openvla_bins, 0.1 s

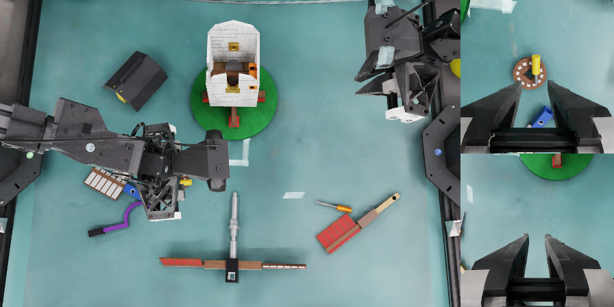R 206 -108 634, -46 18 87, 1 -98 21, 16. L -97 44 721, 17 20 97, 8 97 -21, 27. Camera 786, -2 -22 -98

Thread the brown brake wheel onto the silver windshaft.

128 128 128 128 128 128 61 128 128 130 128 128 128 101
